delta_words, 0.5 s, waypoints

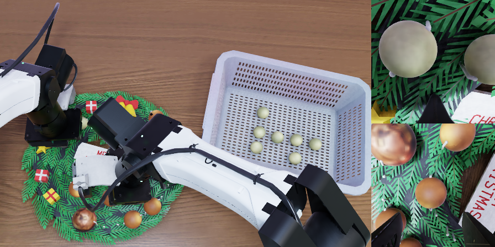R -48 745 191, -31 95 -8, -18 2 98, 49. L -166 803 302, 11 99 -4, 99 -10 6, 0. Camera 833, 10 91 41, 99 -11 0

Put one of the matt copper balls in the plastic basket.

R left 13 down 49 near 6 tipaway 1 tipright 1 open 1 L left 2 down 13 near 2 tipaway 0
